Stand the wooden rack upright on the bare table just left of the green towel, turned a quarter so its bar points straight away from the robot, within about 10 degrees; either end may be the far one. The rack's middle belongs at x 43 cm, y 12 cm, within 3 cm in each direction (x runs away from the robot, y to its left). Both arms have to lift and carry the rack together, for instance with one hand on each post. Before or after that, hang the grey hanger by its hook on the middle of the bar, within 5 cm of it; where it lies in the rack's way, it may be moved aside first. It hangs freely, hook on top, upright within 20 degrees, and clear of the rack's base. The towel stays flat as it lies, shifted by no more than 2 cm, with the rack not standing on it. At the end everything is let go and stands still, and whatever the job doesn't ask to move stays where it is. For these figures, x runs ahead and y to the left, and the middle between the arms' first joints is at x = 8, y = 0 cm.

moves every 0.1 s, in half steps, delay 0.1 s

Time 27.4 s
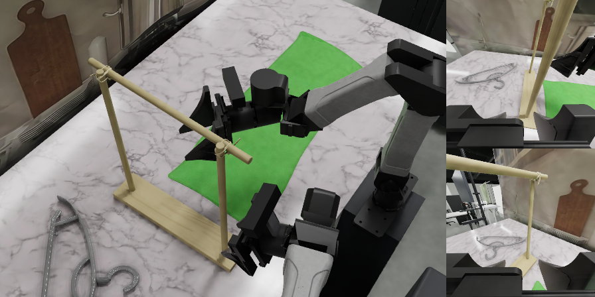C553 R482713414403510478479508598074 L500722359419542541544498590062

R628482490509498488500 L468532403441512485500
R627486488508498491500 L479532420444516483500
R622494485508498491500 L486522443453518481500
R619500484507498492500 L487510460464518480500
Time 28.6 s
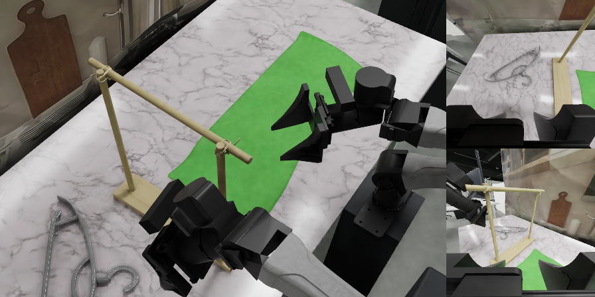C553 R528707409402511483482500598074 L475713341436574518546519587062

R512508496 L428520550478546464484
R510500497 L427526549479546466484
R509496498 L425538547480544465494
R509494498 L427548549479546463508
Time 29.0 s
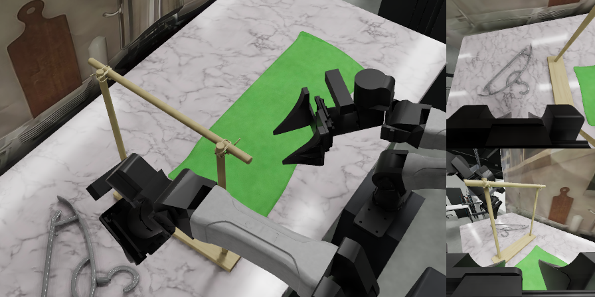C553 R529709408403514482482502598074 L458713351450584521563519575043

R509494498 L429558549480546465500
R508492497 L431566548480546465500
R506494498 L435578547482548466500
R506494498 L437584549483548465500
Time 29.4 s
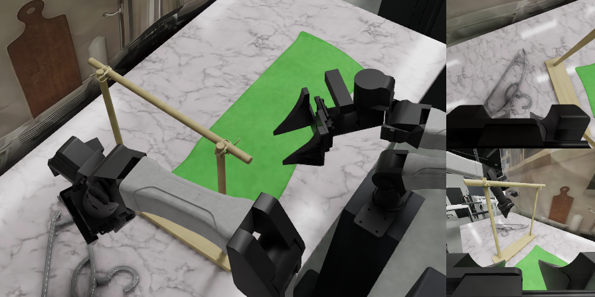C553 R529709408403514482482502598074 L440719362464590524579516559044

R506492498505498504500 L449596545484548467500
R506492498505498504500 L456604541484546467500
R506492498505498504500 L480602526485538471500
R506492498505498504500 L495598514488532474500
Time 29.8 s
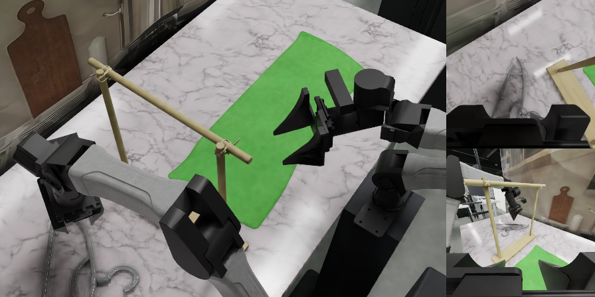C553 R529709408403514482482502598074 L426731374477594526590511541044

R506492498 L517586499490522477500
R506494498 L521576494491516482500
R504496499 L521556494493510485500
R503496500 L521550491493506485500
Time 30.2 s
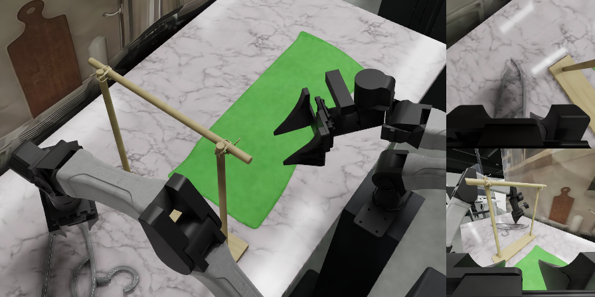C553 R529709408403514481481501598074 L423739376483595526594508532044

L524548489492504483500
L526548488491504482500
L527550486491504482500
L527548486491504482500
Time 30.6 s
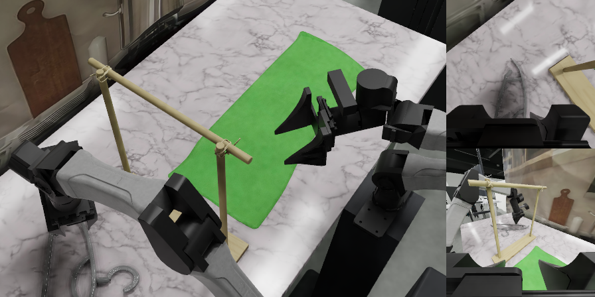C553 R529709408403513481481500598074 L423740376483595526594508532044

L527546486492504483500
L527544486492504483500
R500496500 L527544486492504483500
R500496500 L527544486492504483500
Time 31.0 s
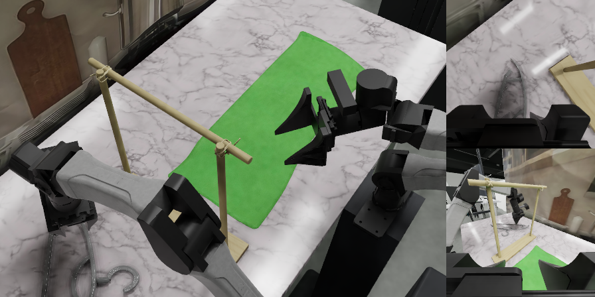C553 R530709408403514481481500598074 L423740376483595526594508532044

R500496500 L527544486492504483500
R500496500 L529544488491504482500
R500496500 L530544487491504482500
R500496500 L529544485491504482500
L529544485491504482500
L529544485491504482500
L529544485491504482500
L529544485491504482500
L529544485491504482500
L529540485492504483500
L526528488492502486500
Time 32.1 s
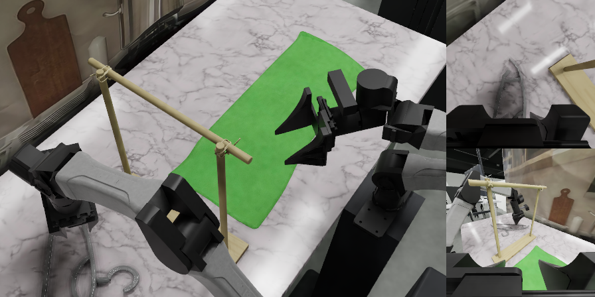C553 R530709408403514481481500598074 L424743376486596526595506530044

L517512492495500491500
L508500497
L503498498
hold
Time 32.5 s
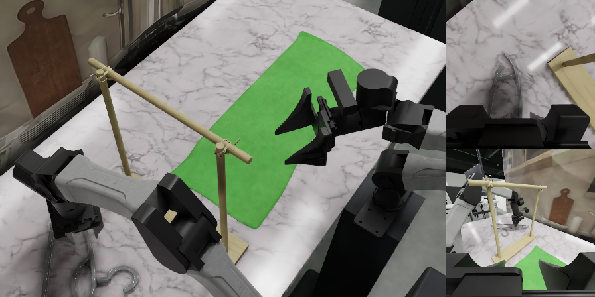C553 R530709408403514481481500598074 L426746375490597523595502530044

hold
L502504499
L500512500
L500530500
L499548498498498501500
L496556501
L492554503
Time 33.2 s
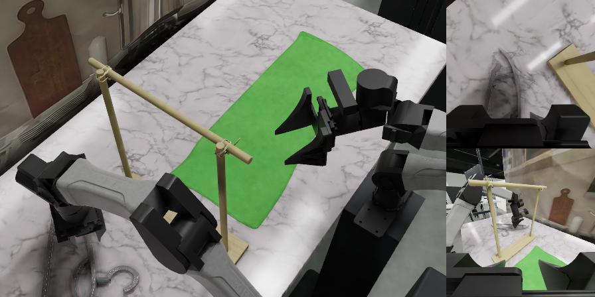C553 R530709408403514481481500598074 L428750374492597522595501530044

L485542507502498506500
L484532505503498508500
L484524505503498508500
L486522505502498506500
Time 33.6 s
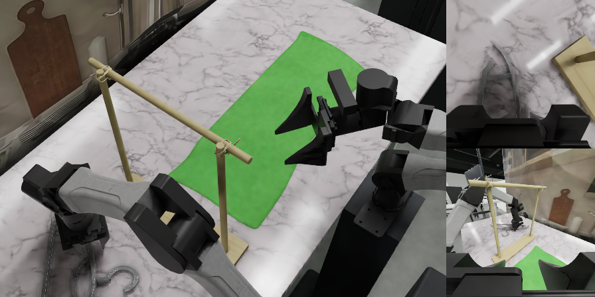C553 R530709408403513481481500598074 L428757374493597522595500530044

L488516504502498506460
L491512505501498504460
L492510503500498503468
L496510501500498503490
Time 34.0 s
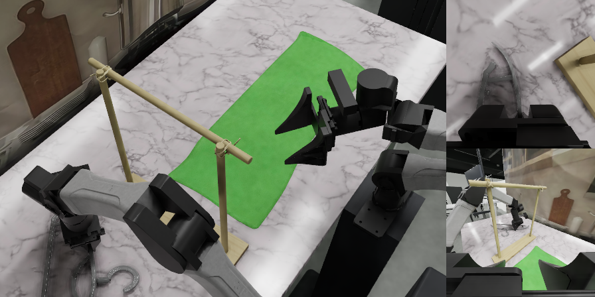C553 R530709408403513481481500598074 L427758374491597523595502530009

L494510499500498503492
L494510499500498503492
L494510499500498503492
L494498499
L494484499
L494456499501494502492
L494428499504490502492
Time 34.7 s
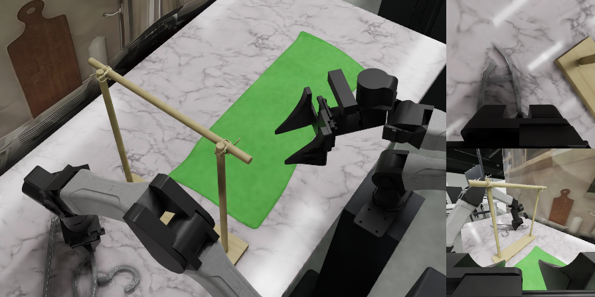C553 R530709408403513481481500598074 L427758374491597523595501530008

L494398499510482503492
L494380499515474503492
L496384495517472502492
L497388492516472505492
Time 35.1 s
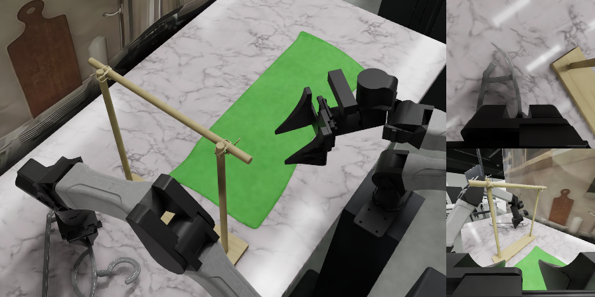C553 R530709408403513481481500598074 L427751375492597525593498536008

L496410495513480507492
L499434498509488505492
L498450501506492505492
L496454501506494508492
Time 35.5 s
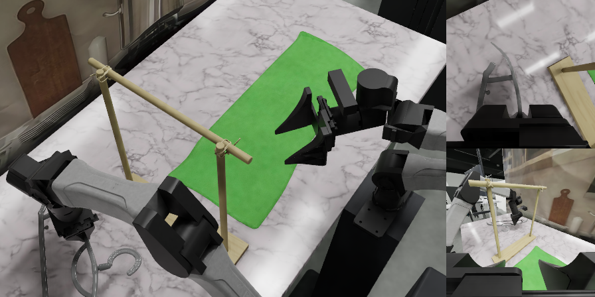C553 R530709408403513481481500598074 L427744374491596528590496543008

L493456500505494509492
L491458502505496509492
L491458502505496509492
L491458502505496509492
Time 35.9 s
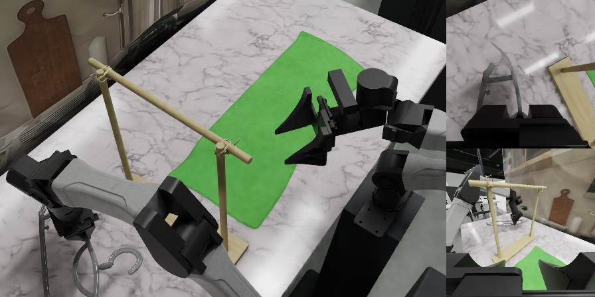C553 R530709408403513481481500598074 L428744374491596528590495544008

L491458502505496509492
L491456502505496509492
L490456500505496509492
L490460500505496509492
L493462500505496509492
L493464500505498509492
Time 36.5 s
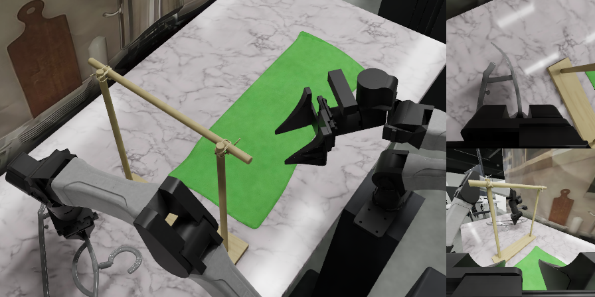C553 R530709408403513481481500598074 L427743374491596528589496545008

L493464500505498509492
L492464499505498509492
L493464500505498509492
L493464500505498509492
L492464499505498509492
L492464499505498509492
L493464500505498509492
L493464500505498509492
L493464500505498509492
L493464500505498509492
L492464499505498509492
L492468499503498508492
L494480499502498506492
L494492499
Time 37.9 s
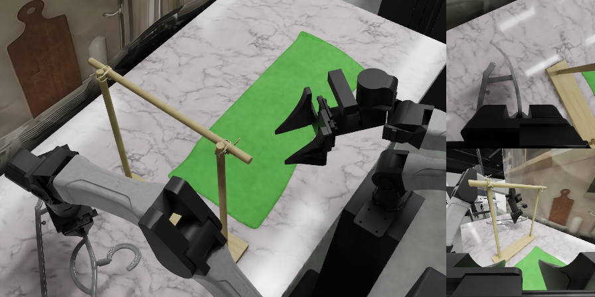C553 R530709408403513481481500598074 L427739374488595529589497545008

L496496498
L496496498
L496490498504492502492
L496482495508484501492
L496468495519468498492
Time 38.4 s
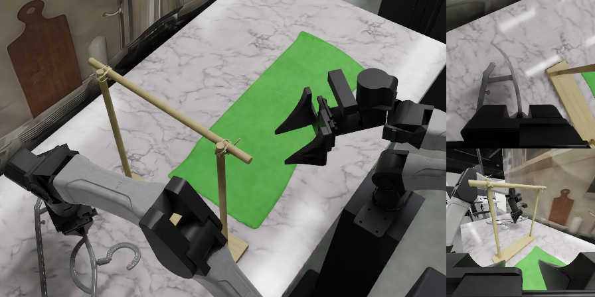C553 R530709408403513481481500598074 L427739374487595530589497546008

L496456495529454498492
L498446497538442496492
L496440501544434494492
L493436508550432492492
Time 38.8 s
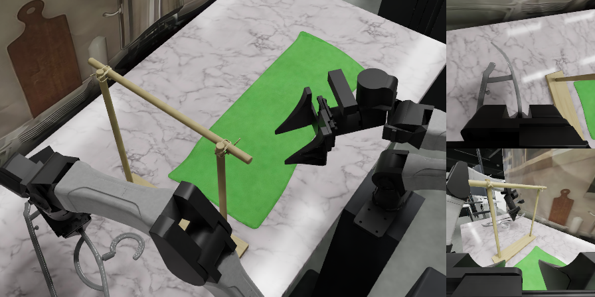C553 R530709408403513481481500598074 L428732371481591537576490564008

L490436510555432490492
L489438511560432489492
L489436511561434488492
L484434512564436488492
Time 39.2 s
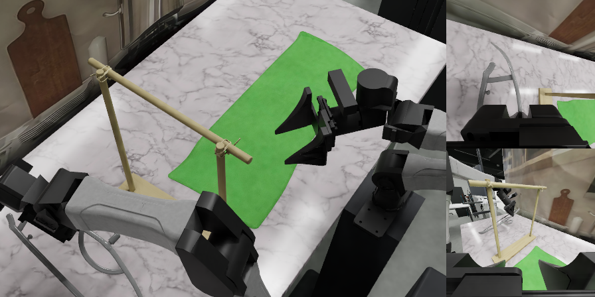C553 R530709408403513481481500598074 L428722370468581550549469581008

L478430514567438489492
L476428511571442491492
L475428510572444492492
L474426505575448493492
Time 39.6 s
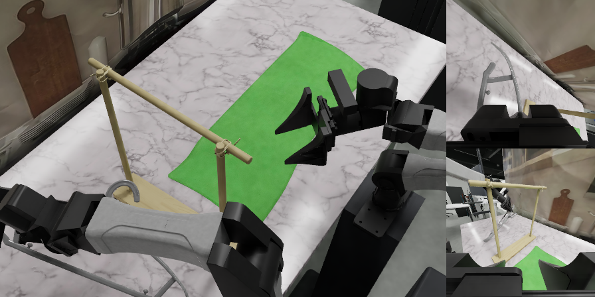C553 R530709408403513481481500598074 L428713369454567559520443580008

L472422504578450493492
L472416499580454496492
L472414494582456498492
L474410490586460500492
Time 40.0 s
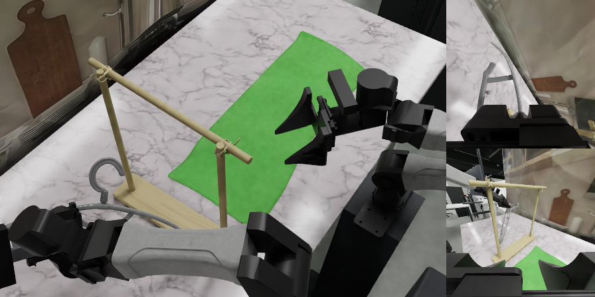C553 R530709408403513481481500598074 L426705368439548564497418558008

L479408486587464501492
L491404485586468504492
L501400484586470504492
L524400499576476507492
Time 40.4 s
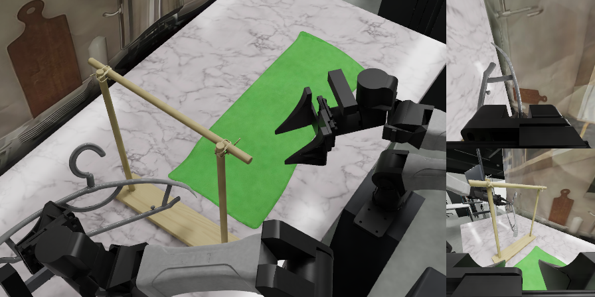C553 R530709408403513481481500598074 L425696366427525564486403521008

L541404511566480507492
L561418534549486508492
L577436557536492508492
L566462553522494503492
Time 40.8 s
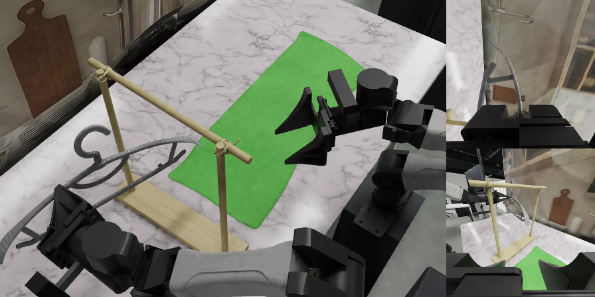C553 R530709408403513481481500598074 L433683369422505562488401492008

L549484538514490499492
L526500520509488495492
L519514515505488494492
L507520510502490493492
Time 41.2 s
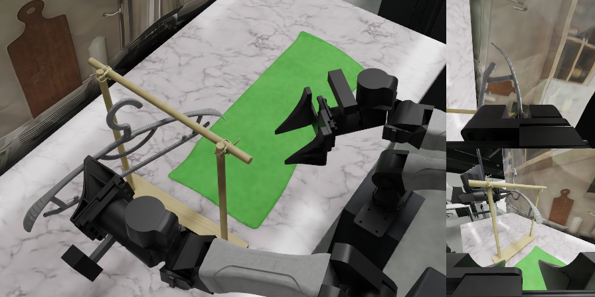C553 R530709408403513481481500598074 L444677377422497562492402484008

L498524504501492492492
L490524497498494491492
L492526499498494491492
L493524500500496493492
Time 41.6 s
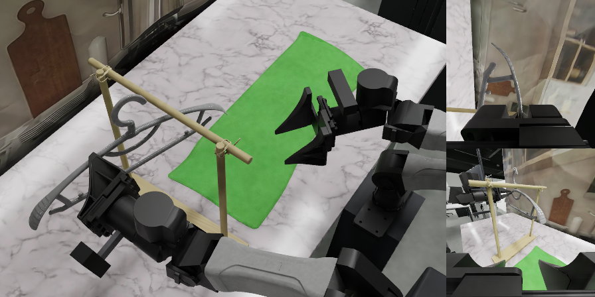C553 R530709408403513481481500598074 L445676378420497560492402484008

L493520500501496494492
L496520501501498494492
L496520501501498494492
L497520502501498494492
L497520502
L497520502
L497520502
L497518502
L497518502
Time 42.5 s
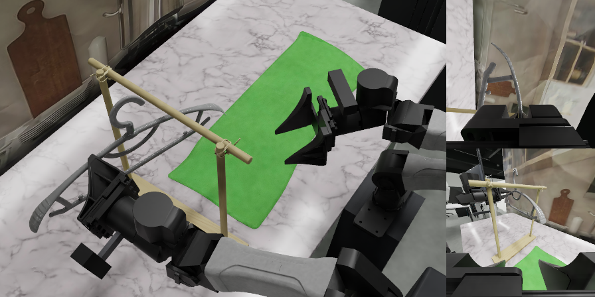C553 R530709408403513481481500598074 L445677378420497559491402484008

L497514502
L497512502
L498512504
L498512504
L498512504
L497512502
L497512502
L497510502
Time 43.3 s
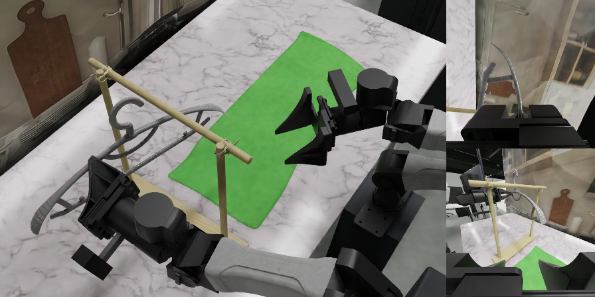C553 R530709408403513481481500598074 L445678378419498559490402483008

L497508502
L497508502
L498508504
L498504504
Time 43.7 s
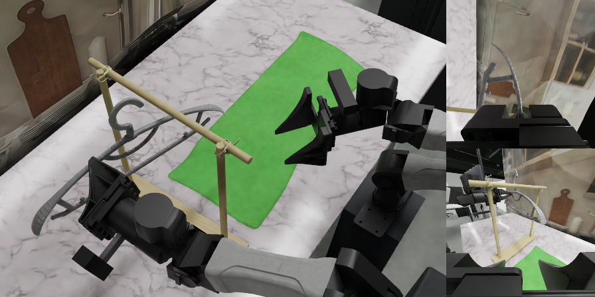C553 R530709408403513481481500598074 L445679378419499559489402483008

L497502502
L496502501
L496502501
L500502503
L502504506
L510506513
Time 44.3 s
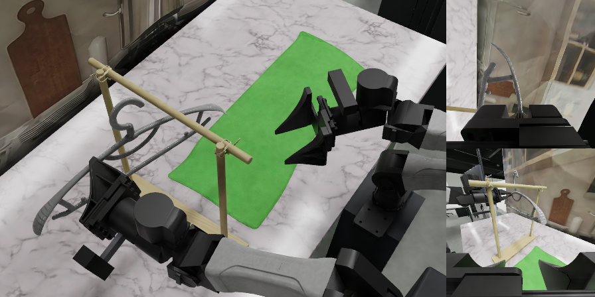C553 R530709408403513481481500598074 L445679378419499559489402483008

L518506517
L522504519
L526498518
L528492516
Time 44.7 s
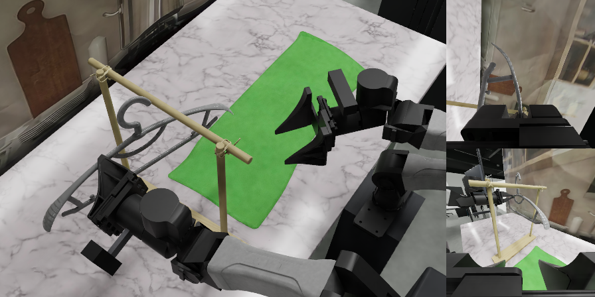C553 R530709408403513481481500598074 L448683382420502560486402485008

L528490514504496505492
L525494513504496505492
L524498512504496505492
L523502513504496505492
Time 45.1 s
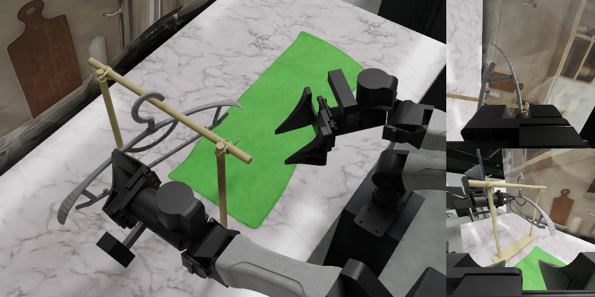C553 R530709408403513481481500598074 L453684386421502561486402485008

L523502513504496505492
L519504511504494505492
L516504508505494506492
L508508501505494506492
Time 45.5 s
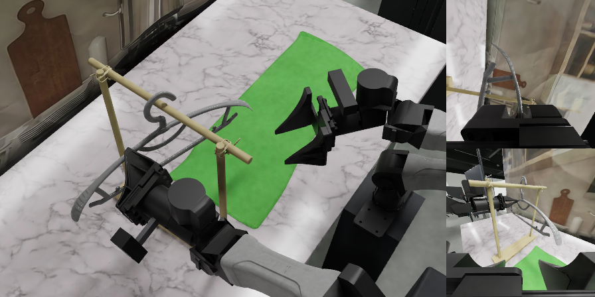C553 R530709408403513481481500598074 L458688390421503561486402486008

L503510498505496506492
L498506497505496506492
L497502500505498506492
L498496501504498505492
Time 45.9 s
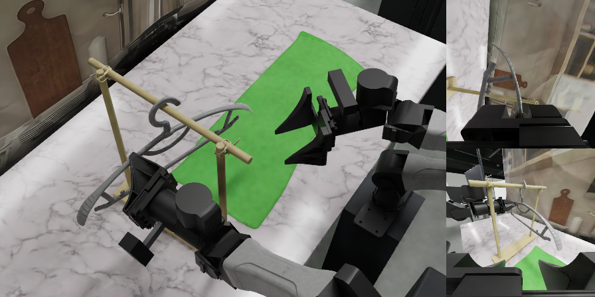C553 R530709408403513481481500598074 L459691389420501559487402485008

L498494501
L500494503
L498494501
L498496501
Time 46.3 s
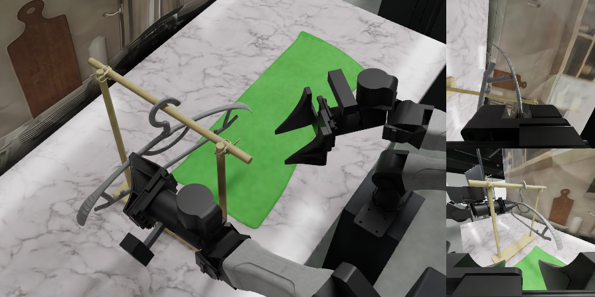C553 R530709408403513481481500598074 L459691389419500559488402484008

L498496501
L498496501
L498496501
L498496501
L498496501
L498496501
L498496501
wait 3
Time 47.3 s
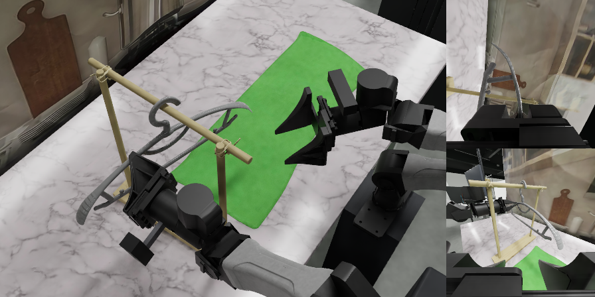C553 R530709408403513481481500598074 L459691390419500559488402483008

hold
hold
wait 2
L500500500500500500527
L500500500500500500527
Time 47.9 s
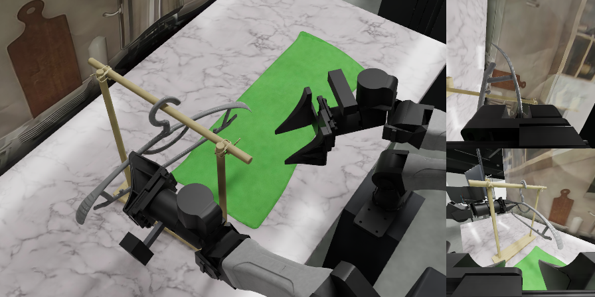C553 R530709408403513481481500598074 L459691390419499559489402483009

L500500500500500500525
hold
L498506501
L498508501
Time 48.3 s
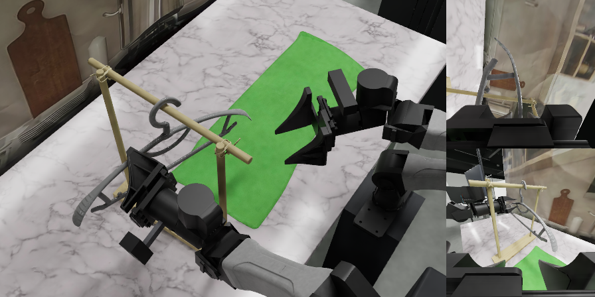C553 R530709408403513481481500598074 L459690390419498559490402482036

L500506500
L500506500
L503508490497500500511
L507508482497500500511
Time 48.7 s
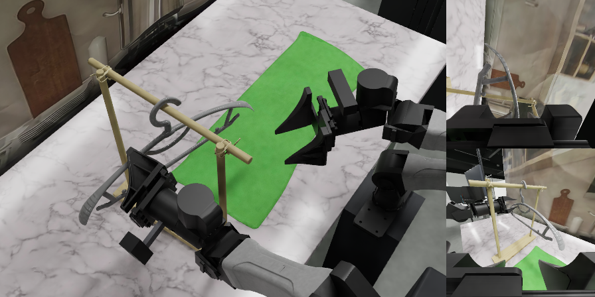C553 R530709408403513481481500598074 L459690390419498559490402482037

L511512461497500500506
L515512443499498498500
L506514422498492497500
L497520414495486496500
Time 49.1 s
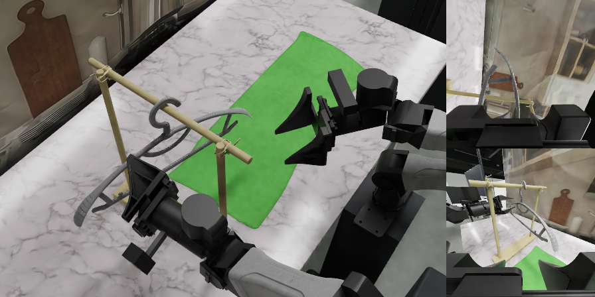C553 R530709408403513481481500598074 L459689383418495557492402480045

L482524411494478492500
L470530412493472490500
L463530425493468488500
L462530434493466488500
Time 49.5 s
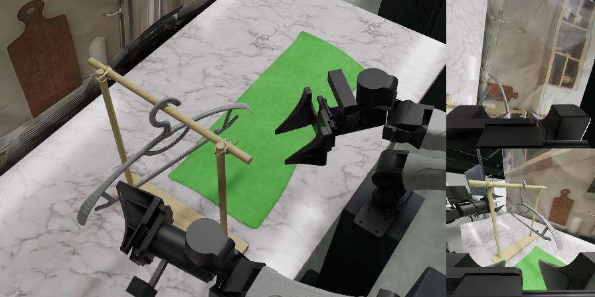C553 R530709408403513481481500598074 L456687368411493544497402478045

L467528450495472486500
L470522455494474489500
L480516470495482491500
L488512481497488492500
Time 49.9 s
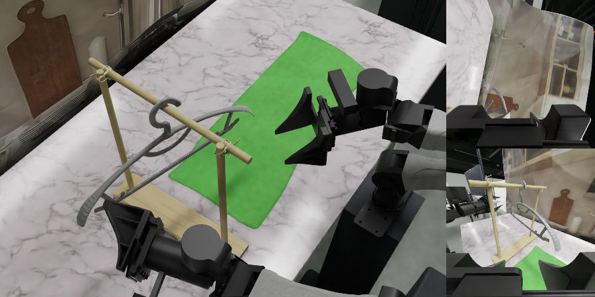C553 R530709408403513481481500598074 L451689361405496532497402479045

L493508488498494494500
L494506492496496495500
L495506494
L496506495
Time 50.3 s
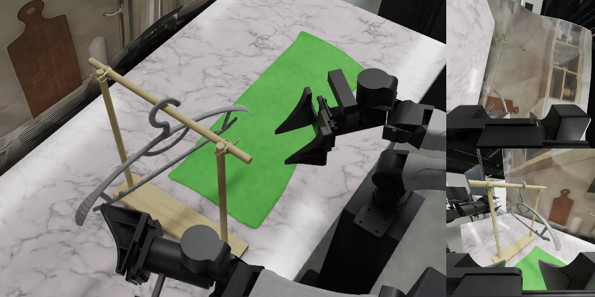C553 R530709408403513481481500598074 L450690360405497530497402479045

L496506495
L496506495
L496506495
L496506495
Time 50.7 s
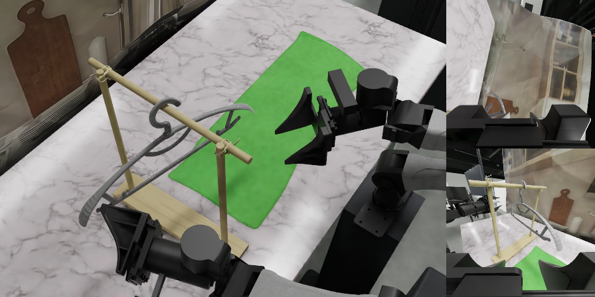C553 R530709408403513481481500598074 L450690359404497529497402479045

L496504495
L496502495
L498500494
L498500494
L498500497
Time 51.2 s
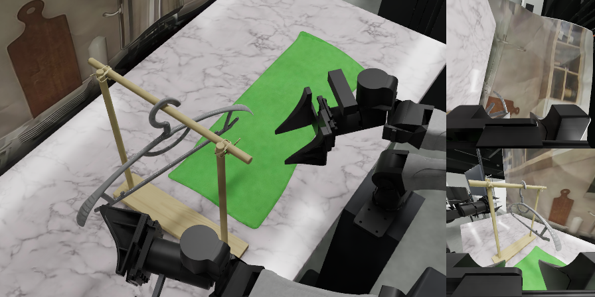C553 R530709408403513481481500598074 L450691359404498529496402480045

L498498497
L499498496
L499498496
L498498497
L498498497
L499498496
L498498497
L498498497
L498498497
L499498496
L498498497
L498496497
L499496496
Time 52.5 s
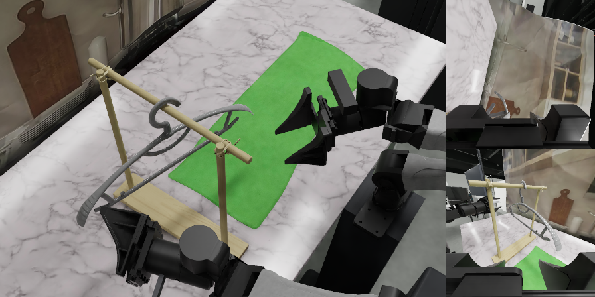C553 R530709408403513481481500598074 L450691359404499529495402480045

L499496496
L500494497
L499494498
L499494498
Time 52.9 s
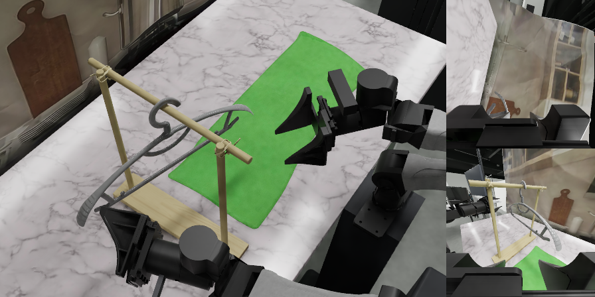C553 R530709408403513481481500598074 L450691359404499529495402480045

L500494497
L500494497
L500494497
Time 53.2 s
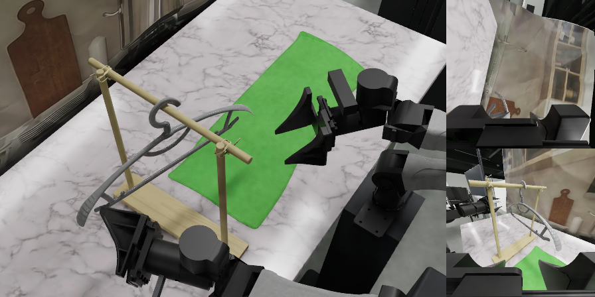C553 R530709408403513481481500598074 L450691359404499529495402480045

done
